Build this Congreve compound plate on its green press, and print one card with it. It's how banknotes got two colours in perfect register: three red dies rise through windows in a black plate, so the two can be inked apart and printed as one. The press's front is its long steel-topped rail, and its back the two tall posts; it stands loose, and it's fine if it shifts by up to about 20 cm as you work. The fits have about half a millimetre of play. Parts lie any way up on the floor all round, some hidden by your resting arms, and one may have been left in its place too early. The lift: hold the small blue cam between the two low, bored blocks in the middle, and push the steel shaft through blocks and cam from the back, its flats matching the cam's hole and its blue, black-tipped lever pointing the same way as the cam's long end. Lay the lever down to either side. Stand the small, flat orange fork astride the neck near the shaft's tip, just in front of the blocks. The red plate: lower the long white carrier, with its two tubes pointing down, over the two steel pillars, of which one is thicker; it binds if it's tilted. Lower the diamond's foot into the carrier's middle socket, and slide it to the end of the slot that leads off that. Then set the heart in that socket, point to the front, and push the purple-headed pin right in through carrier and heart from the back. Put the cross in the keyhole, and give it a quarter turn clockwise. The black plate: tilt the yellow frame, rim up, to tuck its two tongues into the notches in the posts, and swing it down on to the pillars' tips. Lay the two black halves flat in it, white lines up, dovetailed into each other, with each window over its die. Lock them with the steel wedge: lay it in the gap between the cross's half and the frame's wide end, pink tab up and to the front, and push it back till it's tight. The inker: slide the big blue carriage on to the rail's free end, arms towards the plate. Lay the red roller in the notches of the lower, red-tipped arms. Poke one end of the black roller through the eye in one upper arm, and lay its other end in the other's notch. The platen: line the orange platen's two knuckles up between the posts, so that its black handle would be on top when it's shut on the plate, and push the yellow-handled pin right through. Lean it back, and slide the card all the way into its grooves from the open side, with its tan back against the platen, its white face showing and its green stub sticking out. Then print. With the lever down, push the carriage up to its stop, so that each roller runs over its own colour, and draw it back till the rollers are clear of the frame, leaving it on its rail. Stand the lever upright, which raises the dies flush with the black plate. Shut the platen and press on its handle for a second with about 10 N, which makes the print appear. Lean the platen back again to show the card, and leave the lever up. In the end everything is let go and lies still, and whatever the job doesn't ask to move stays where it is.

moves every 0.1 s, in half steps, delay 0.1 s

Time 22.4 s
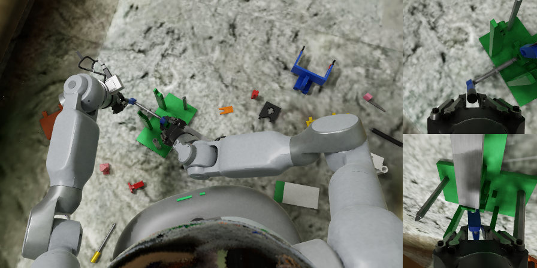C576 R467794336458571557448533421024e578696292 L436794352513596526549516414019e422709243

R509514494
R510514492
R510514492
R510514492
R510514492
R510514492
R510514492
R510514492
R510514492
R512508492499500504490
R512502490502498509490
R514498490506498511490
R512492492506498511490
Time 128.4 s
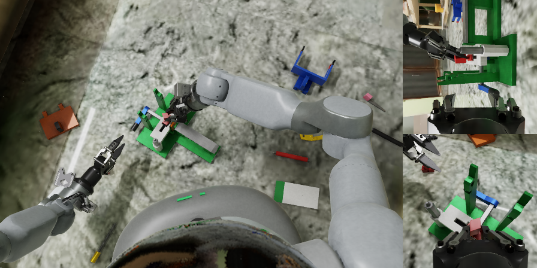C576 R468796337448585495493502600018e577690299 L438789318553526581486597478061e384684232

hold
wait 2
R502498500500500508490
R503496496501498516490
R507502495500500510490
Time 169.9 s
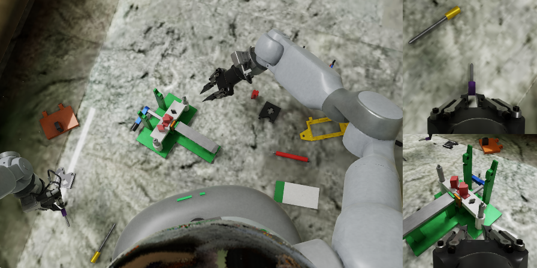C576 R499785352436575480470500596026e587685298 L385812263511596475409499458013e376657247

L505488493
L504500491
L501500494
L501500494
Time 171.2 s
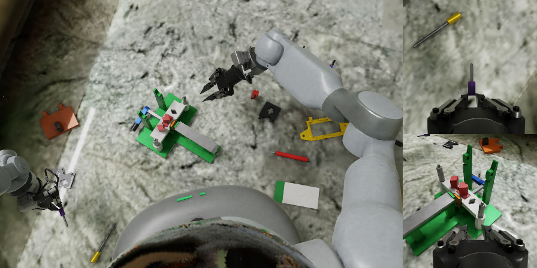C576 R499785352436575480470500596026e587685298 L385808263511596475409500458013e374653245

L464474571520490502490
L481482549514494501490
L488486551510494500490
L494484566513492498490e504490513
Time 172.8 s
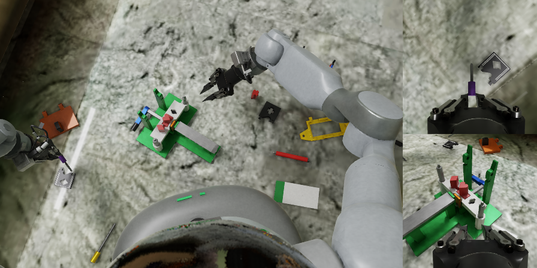C576 R499785352436575480470500596026e587685298 L385799306517598504419516444013e377649253

L532492577507494495490
L519496548
L520496544504496499490
L527498554503494496490
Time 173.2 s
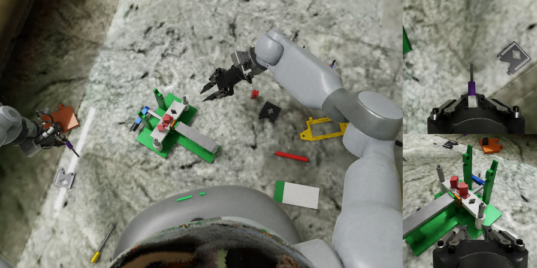C576 R499785352436575480470500596026e587685298 L389798317519598507421520442013e380651258

L541494573505496495490
L523496549
L522498543502496498490
L533500551501494496490
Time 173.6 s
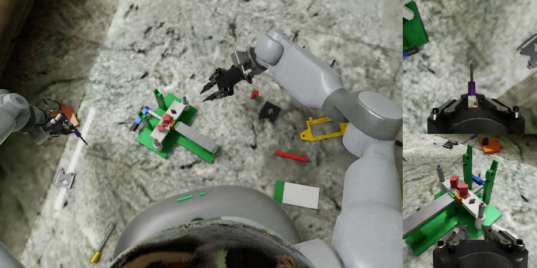C576 R499785352436575480470500596026e587685298 L395797327521597510423523440013e384654263

L549496566503494494490
L526496544
L526500537501496496490
L540502546499494494490
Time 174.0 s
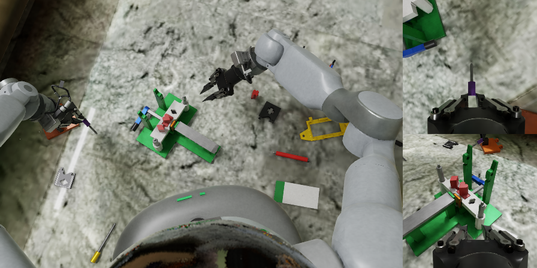C576 R499785352436575480470500596026e587685298 L402797336524596511426526437013e389657267

L555500563501494492490
L531498542
L528500534500496498490
L544502539499494496490
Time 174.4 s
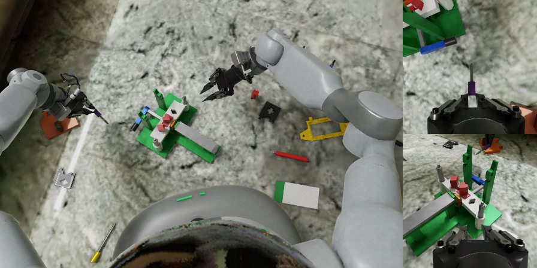C576 R499785352436575480470500596026e587685298 L410797345527595512430528435013e395661272

L568502551500494492490
L538500534499496494490
L534502525497494495490
L548504527495492493490
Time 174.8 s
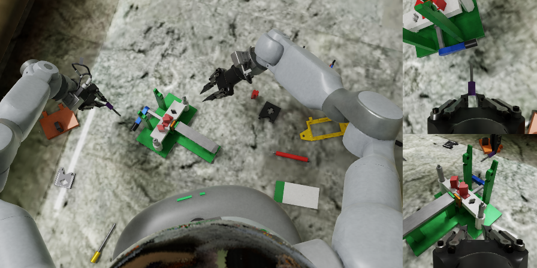C576 R499785352436575480470500596026e587685298 L420798351531594511434530432013e402665277

L577504535496494489490
L545504523499496494490
L537504511497494495490
L552508504492490490490
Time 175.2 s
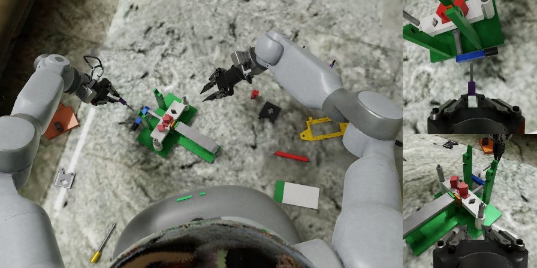C576 R499785352436575480470500596026e587685298 L431799355536593510438531428013e410670280

L579508505490492488490
L546506505495496493490
L529504497497494495490
L530504489495492495490
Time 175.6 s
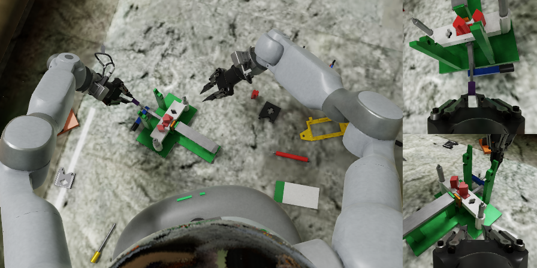C576 R499785352436575480470500596026e587685298 L442800355541591506443531424013e416674281

L544506484493496493490
L537506487495496493490
L521502494
L516502493496498497490
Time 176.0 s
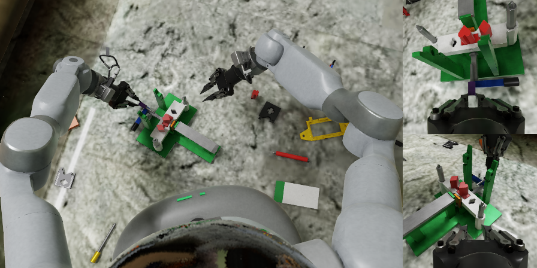C576 R499785352436575480470500596026e587685298 L448801352545589505447530421013e416675280

L514502492
L516502493498498498490
L518500493
L511500494498498498490
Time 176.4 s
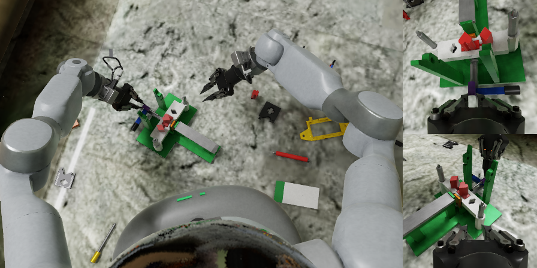C576 R499785352436575480470500596026e587685298 L451802350546589503449529419013e416675280

L513500494496498497490e498512491
L511500494e500512492
L508500500
hold
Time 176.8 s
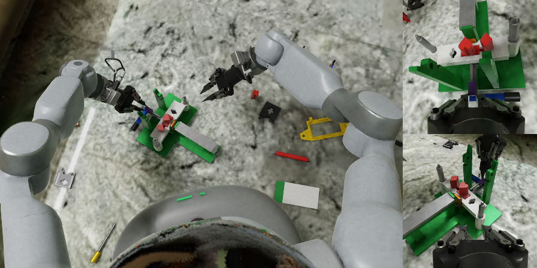C576 R499785352436575480470500596026e587685298 L453802348547588502450528418013e415676278

L499498504
L501498504
L501498504
L501498504
L499498504
L499498504
L499498504
L499498504
L499500506
L499500506
L501498504
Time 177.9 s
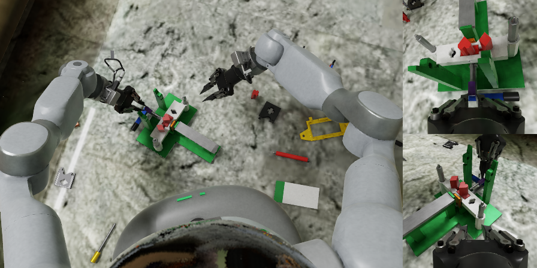C576 R499785352436575480470500596026e587685298 L453802348547588502450528418013e415676278

L506498503
L503498505
L501498504
L501498504
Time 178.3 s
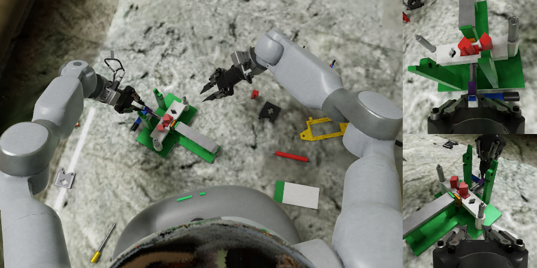C576 R499785352436575480470500596026e587685298 L453802348547588502450528418013e415676278

L503498505
L501498504
L501498504
L503498505500500498490
L503500505503500496490
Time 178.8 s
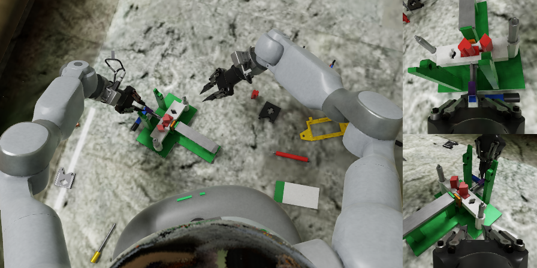C576 R499785352436575480470500596026e587685298 L453802348547588502450528418013e415677278

L503500505
hold
hold
hold
